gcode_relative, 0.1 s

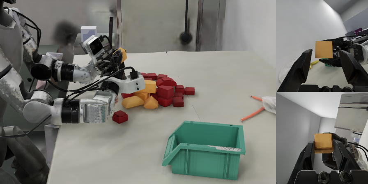R 322 40 173, 26 84 48, 17 45 -88, 31. L 315 53 170, 37 -82 44, -71 -55 -44, 51. Camera 307 -1015 516, 6 92 -39, 100 -6 0

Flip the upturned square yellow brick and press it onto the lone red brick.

T1 G91 G1 X0.0 Y0.0 Z0.0 A0.0 B0.0 C0.0 S0.0
T2 G91 G1 X-3.3 Y8.7 Z-6.1 A0.9 B2.2 C0.4 S51.5
